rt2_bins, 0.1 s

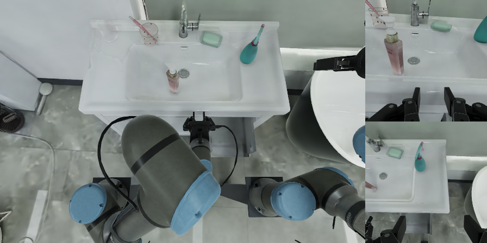R 369 -385 409, 47 1 -88, 2 -100 1, 88. L 352 -49 42, 87 -5 -49, -1 -100 8, 40. Camera 62 37 884, 29 -1 -96, 0 -100 1

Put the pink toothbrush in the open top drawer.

0 128 128 128 128 128 128 0 136 140 140 126 128 135 138
